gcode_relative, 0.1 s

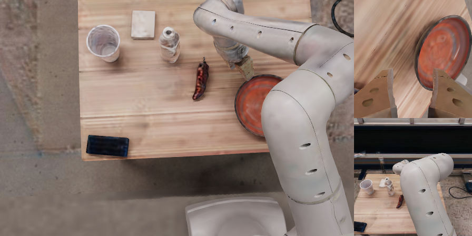R 552 -40 94, -38 -29 -88, -70 -53 48, 62. Camera 258 187 1245, 14 -1 -99, -10 -99 0

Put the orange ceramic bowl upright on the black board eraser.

G91 G1 X-6.9 Y-3.4 Z-10.9 A0.0 B0.0 C0.0 S60.0
